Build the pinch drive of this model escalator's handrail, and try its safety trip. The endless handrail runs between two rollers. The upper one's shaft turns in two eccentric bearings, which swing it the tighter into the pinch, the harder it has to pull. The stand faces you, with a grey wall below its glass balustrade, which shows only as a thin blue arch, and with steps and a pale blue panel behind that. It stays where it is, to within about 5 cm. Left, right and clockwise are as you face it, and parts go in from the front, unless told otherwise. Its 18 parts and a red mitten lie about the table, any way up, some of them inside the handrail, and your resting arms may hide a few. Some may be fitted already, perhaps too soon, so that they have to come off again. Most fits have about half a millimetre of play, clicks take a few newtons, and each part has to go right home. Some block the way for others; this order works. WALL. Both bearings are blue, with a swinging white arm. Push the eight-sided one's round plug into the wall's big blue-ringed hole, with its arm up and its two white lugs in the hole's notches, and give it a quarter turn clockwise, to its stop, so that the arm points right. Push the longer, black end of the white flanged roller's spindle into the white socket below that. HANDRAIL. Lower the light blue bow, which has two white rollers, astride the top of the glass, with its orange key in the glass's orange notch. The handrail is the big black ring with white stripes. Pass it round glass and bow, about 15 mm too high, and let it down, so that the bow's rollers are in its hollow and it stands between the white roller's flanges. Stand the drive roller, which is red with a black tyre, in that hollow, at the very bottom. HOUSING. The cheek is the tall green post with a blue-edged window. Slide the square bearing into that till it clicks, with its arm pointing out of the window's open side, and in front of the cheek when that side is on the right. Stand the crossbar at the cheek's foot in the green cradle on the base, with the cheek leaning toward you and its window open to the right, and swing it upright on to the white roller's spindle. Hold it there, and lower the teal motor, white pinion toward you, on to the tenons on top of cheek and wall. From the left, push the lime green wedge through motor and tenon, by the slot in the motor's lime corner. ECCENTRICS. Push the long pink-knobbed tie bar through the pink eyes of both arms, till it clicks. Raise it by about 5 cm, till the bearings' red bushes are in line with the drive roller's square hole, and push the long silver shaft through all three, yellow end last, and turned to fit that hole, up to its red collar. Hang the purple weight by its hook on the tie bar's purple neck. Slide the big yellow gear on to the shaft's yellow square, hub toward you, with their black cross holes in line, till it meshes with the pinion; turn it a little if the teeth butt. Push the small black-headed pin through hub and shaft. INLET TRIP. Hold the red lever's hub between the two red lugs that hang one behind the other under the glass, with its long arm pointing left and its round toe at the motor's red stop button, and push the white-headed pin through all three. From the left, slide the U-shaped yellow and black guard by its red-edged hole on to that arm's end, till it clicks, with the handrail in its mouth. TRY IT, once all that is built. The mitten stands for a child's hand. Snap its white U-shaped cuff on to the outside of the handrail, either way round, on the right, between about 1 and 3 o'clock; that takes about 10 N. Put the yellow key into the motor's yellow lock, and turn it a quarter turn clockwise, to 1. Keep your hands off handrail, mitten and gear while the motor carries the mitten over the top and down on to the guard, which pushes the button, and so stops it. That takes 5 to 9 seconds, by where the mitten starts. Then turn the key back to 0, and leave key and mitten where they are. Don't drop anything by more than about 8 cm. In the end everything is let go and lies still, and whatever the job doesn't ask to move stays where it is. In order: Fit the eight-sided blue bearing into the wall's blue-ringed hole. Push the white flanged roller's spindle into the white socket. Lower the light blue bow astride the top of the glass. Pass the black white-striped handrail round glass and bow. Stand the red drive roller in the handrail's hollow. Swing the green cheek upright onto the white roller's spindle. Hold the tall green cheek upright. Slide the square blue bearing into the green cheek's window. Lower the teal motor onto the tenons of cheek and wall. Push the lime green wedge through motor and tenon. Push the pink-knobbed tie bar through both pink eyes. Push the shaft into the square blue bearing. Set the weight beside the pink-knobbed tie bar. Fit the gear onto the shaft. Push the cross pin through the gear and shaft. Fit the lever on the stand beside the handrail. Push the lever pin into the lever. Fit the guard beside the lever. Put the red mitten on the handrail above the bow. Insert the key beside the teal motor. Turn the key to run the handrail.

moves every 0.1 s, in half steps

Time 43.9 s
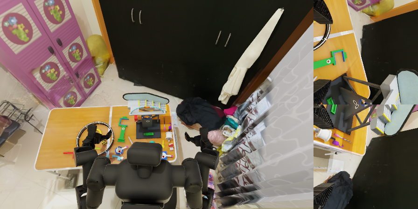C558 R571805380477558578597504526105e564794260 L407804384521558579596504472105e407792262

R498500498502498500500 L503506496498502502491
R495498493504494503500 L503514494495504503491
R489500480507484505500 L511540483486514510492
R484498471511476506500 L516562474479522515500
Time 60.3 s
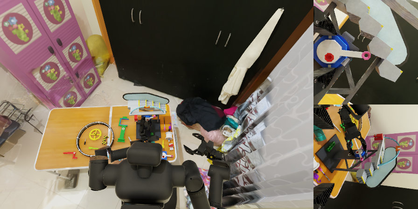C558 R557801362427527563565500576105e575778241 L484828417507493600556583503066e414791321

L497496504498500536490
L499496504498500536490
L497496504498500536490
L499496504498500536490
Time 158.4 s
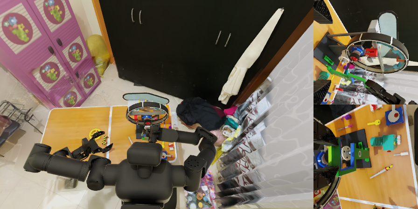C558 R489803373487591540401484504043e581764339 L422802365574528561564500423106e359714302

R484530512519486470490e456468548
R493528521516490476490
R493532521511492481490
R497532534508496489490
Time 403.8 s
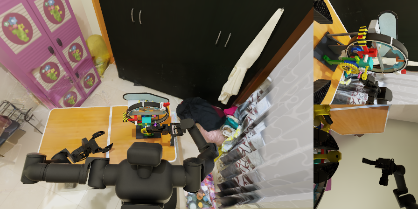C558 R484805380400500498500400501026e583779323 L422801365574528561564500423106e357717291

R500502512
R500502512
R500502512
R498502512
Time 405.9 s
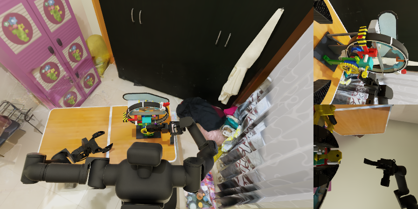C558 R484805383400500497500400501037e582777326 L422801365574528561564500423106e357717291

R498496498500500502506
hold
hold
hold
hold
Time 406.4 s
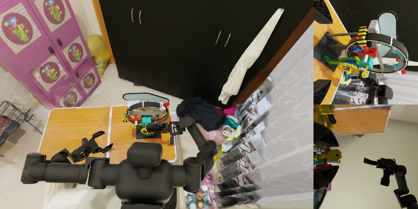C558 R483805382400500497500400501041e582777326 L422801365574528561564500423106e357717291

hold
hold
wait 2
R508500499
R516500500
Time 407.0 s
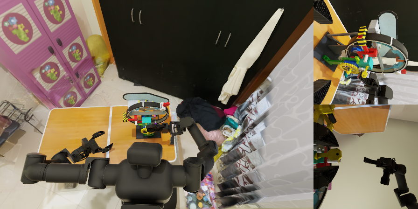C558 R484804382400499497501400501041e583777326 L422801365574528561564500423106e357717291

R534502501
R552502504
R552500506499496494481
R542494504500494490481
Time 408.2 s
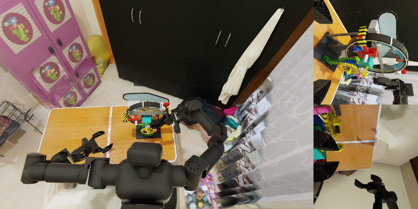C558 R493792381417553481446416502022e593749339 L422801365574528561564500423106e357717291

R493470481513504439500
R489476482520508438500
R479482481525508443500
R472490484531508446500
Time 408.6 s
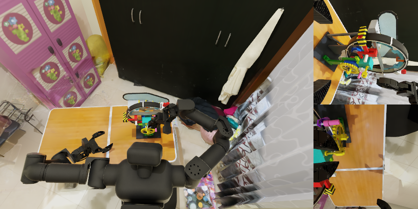C558 R491790379449586497414449500022e595735341 L422801365574528561564500423106e357717291

R468502483538506449500
R466508483543506454500
R473516480543504458500e436506545
R477520478542502462500e424514545
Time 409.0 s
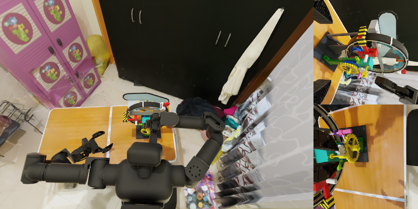C558 R487792378482594530402482495022e584733349 L422801365574528561564500423106e357717291

R479522477537502471500
R488522476532502475500
R494516485523502483500
R494512487512498490500e465474517
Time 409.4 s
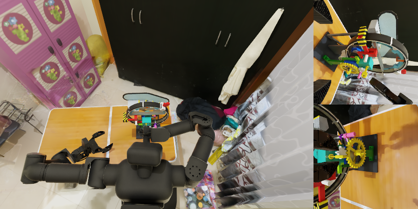C558 R485796375497587548400498496022e573735355 L422801365574528561564500423106e357717291

R499504496505500495500e482470509
hold
hold
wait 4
R499510506
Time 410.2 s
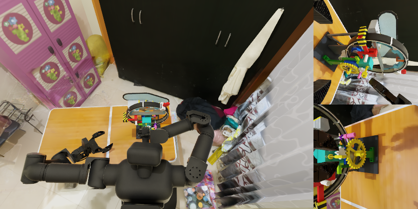C558 R485796375498587550400500496022e571731356 L422801365574528561564500423106e357717291

R496522514502502500500
R497532520
R498534516e489490504
R500530516e489484504
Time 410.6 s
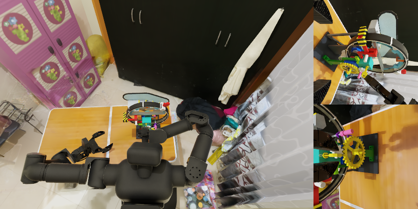C558 R484802378498586550400499496022e569732357 L422801365574528561564500423106e357717291

R502518514504500499500
R502516512
R501516508
R501514508
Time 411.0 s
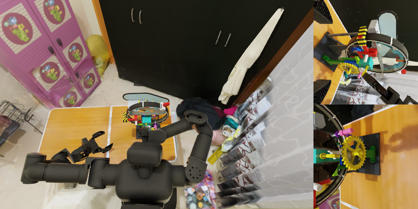C558 R484805380498586552400500497022e569731357 L422801365574528561564500423106e357717291

R499512508e493488503
R499510508e491486503
R503508509
R501510508
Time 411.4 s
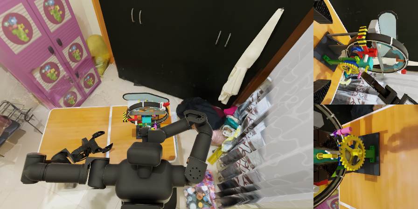C558 R484807381498586552400500497022e568730357 L422801365574528561564500423106e357717291

R499506506
R500502502
hold
R500502502500500500478
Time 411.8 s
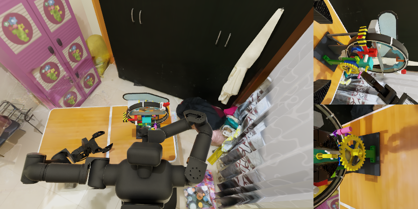C558 R484808382498586552400500497018e568730357 L422801365574528561564500423106e357717291

R500502502500500500478
R500502502500500500487
R500500500500500500493
R500500500500500500493
R500500500500500500493
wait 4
R498500502499500508493
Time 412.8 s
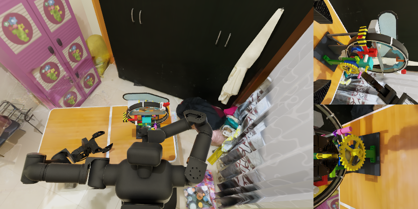C558 R484808382497586552400499497008e569731357 L422801365574528561564500423106e357717291

R498500502499500518493
R500500502498500528493
R498500502497502534493
R498500502498502536493
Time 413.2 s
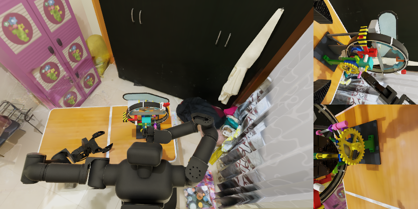C558 R483808382480584550402478497008e579734352 L422801365574528561564500423106e357717291

R500500502498502538493
R500498502498500538493
R500498502498500536493
R500498502499502534493e555534448
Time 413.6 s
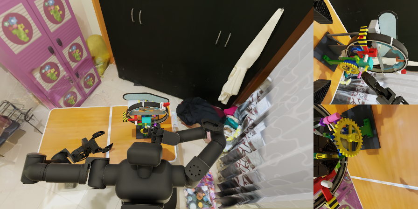C558 R482807382458576549412453497008e592739342 L422801365574528561564500423106e357717291

R500498502498502536493e551534445
R500498502498502538493
R502496502498502536493
R502496502499502534493
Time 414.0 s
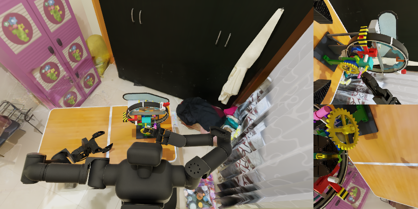C558 R482807382439562548428431498008e601744332 L422801365574528561564500423106e357717291

R502496502499500534493
R502496502499500534493
R502496502498502536493
R500496502498502536493
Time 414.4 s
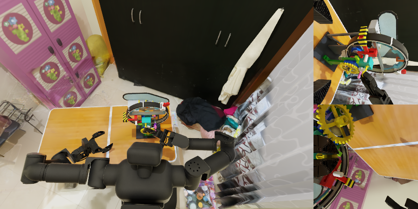C558 R481806382424544548449414499008e606747325 L422801365574528561564500423106e357717291

R502496502499500534493
R502496502499500534493
R502496502498502536493e501530478
R500496502498502536493e497532481
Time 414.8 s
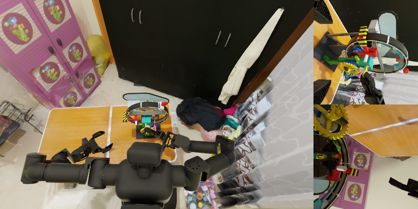C558 R481805382416526547470405500008e606751321 L422801365574528561564500423106e357717291

R500496502498500536493
R500496502499500534493
R500496502499500534493
R500496502500500528493
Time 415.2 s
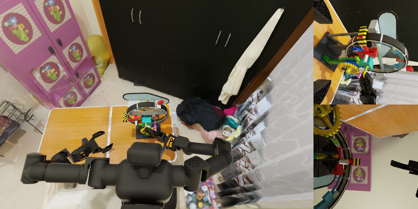C558 R481805382412502547499400501008e604757321 L422801365574528561564500423106e357717291

R500496502498500524493
R498498502498500512493
hold
R500498502
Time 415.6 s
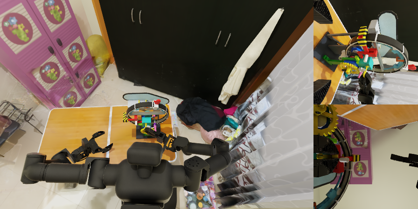C558 R481805382412495547506400502008e602759321 L422801365574528561564500423106e357717291

R500498502
R500496502
R500498502
hold
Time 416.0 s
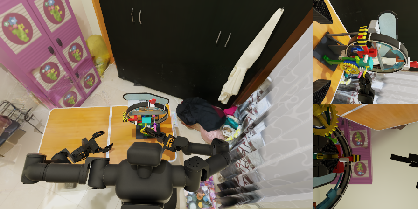C558 R481805382412496547506400502008e602759321 L422801365574528561564500423106e357717291

hold
hold
hold
hold
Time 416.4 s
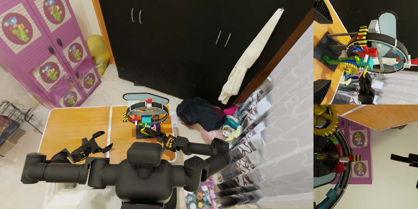C558 R481804382412495547506400502008e602759321 L422801365574528561564500423106e357717291

hold
hold
hold
hold
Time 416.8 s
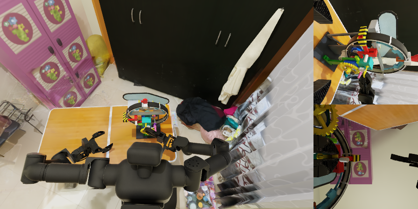C558 R481804382412495547506400502008e602759321 L422801365574528561564500423106e357717291

hold
hold
hold
hold
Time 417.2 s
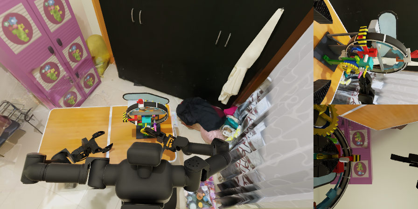C558 R481804382412495547506400502008e602759321 L422801365574528561564500423106e357717291

hold
hold
hold
hold
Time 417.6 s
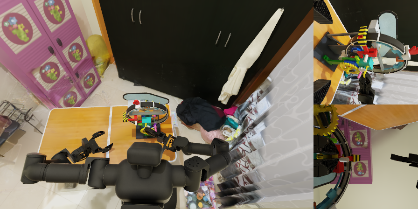C558 R481804382412495547506400502008e602759321 L422801365574528561564500423106e357717291

hold
hold
hold
hold
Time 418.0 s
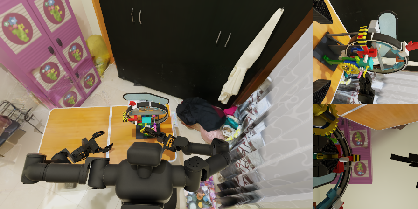C558 R481804382412495547506400502008e602759321 L422801365574528561564500423106e357717291

hold
hold
hold
hold
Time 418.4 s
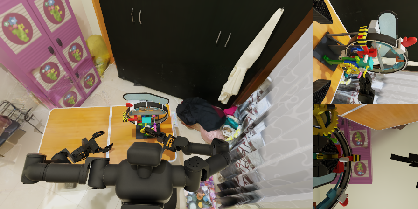C558 R481804382412495547506400502008e602759321 L422801365574528561564500423106e357717291

hold
hold
hold
hold
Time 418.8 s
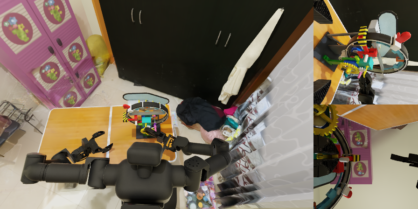C558 R481804382412495547506400502008e603759321 L422801365574528561564500423106e357717291

hold
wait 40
R500500500502500490493
R498502500501500480493
R500502500500500472493
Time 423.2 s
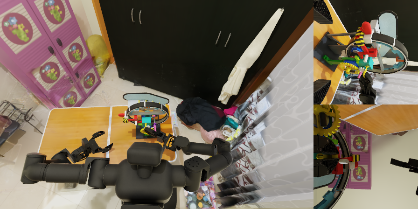C558 R481805382412504547496400502008e604757321 L422801365574528561564500423106e357717291

R500502500502500464493
R502502500502500462493
R502502500502500464493
R502502500504500462493
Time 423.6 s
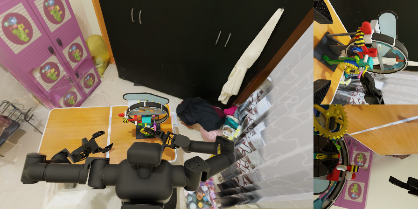C558 R481805382416528547469405500008e606751321 L422801365574528561564500423106e357717291

R502504500504500462493
R504502501502502464493e499492508
R502502500502502462493e494496513
R502502500502500464493
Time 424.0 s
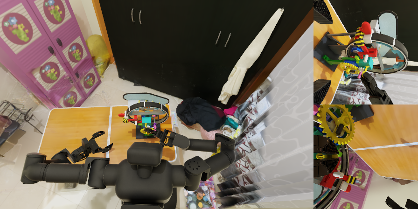C558 R482806382428550548443418499008e605749324 L422801365574528561564500423106e357717291

R502502500502500464493
R502502500502500462493
R502502500502500462493
R502502500504498462493
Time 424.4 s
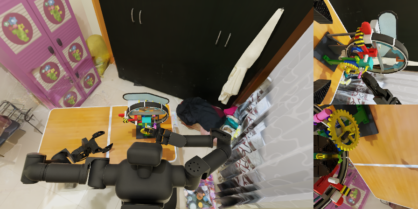C558 R482807382444567549422437498008e600747332 L422801365574528561564500423106e357717291

R502502500504498462493
R502502500502500462493e455502546
R500502500502500462493e449502545
R500502502502498464493
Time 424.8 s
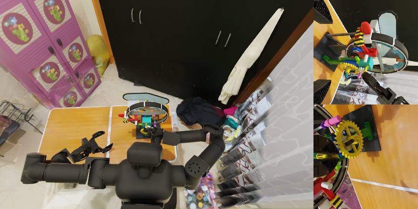C558 R483807382465580550408461498008e590746342 L422801365574528561564500423106e357717291

R500504500502498464493
R502502500504500462493
R502502500504498460493
R502502500502498462493
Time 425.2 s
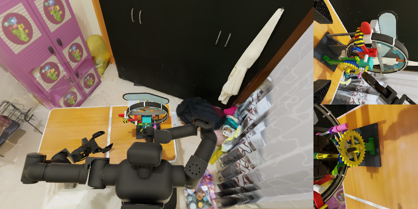C558 R484807382489585551401488497008e577743351 L422801365574528561564500423106e357717291

R502502502502498462493
R502502502503498466493
R502504502502498472493
R500504500500500486493
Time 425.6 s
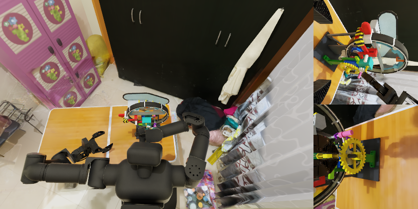C558 R484807382507586551401510497008e565739357 L422801365574528561564500423106e357717291

Re489488504
Re498490502
hold
hold
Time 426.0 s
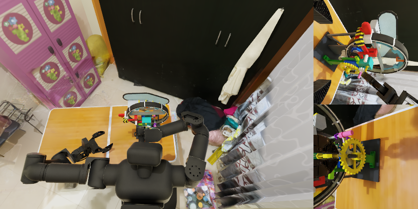C558 R484807382507586551401510497008e564738357 L422801365574528561564500423106e357717291

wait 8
R500502500500500500524
R500500500500500500524
R500500500500500500520
R500502498500500500507e495486503
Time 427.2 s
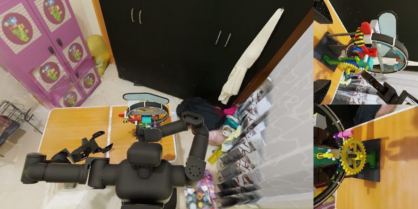C558 R484807382507585551401510498030e564738357 L422801365574528561564500423106e357717291

Re495486503
R501500496
R501502496
hold
